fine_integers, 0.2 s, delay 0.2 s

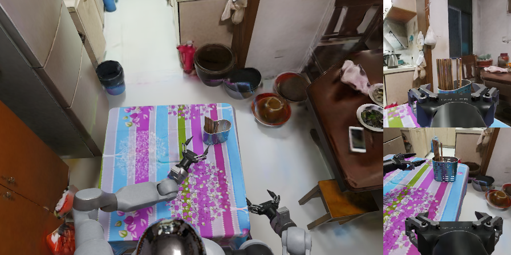R 294 -346 206, 77 20 -60, 26 -97 1, 102. L 584 -123 185, 81 -59 0, -59 -81 -1, 95. Camera -29 -36 1408, 49 -3 -87, -7 -100 0
29389,-34576,20560,-26909,-3603,-13435,10180,58446,-12328,18512,18673,-6125,18630,9461

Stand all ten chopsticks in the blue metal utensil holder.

done
